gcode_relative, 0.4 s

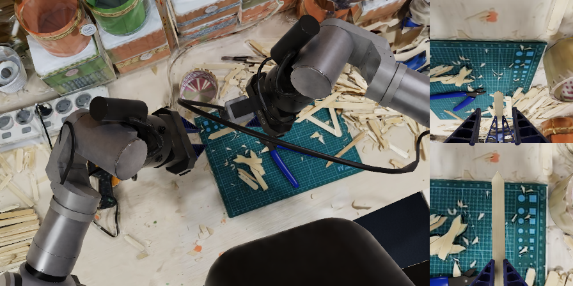R 377 -109 76, -4 46 -89, 100 8 0, 10. L 367 -6 105, 4 -48 -87, 100 8 0, 31. Camera 152 31 1119, 19 -6 -98, -30 -95 0

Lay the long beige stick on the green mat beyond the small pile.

T1 G91 G1 X0.1 Y-0.4 Z-0.6 A-0.2 B-0.2 C0.3 S0.0
T2 G91 G1 X1.1 Y-12.0 Z-4.3 A0.0 B0.0 C0.0 S30.1
